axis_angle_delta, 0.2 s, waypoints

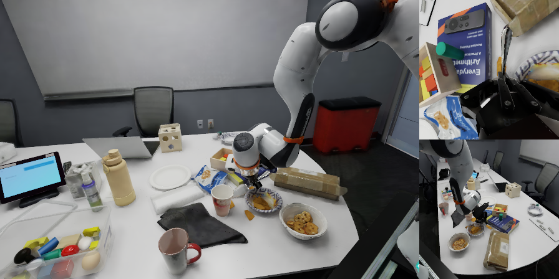R 561 36 46, 29 -43 -85, -93 9 -37, 7. Camera 18 590 630, 77 -48 -42, -56 -83 -7

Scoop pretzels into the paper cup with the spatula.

position: 0.3 0.7 0.0; rotation: 0.31 0.13 0.94 1.4; gripper: 0.0
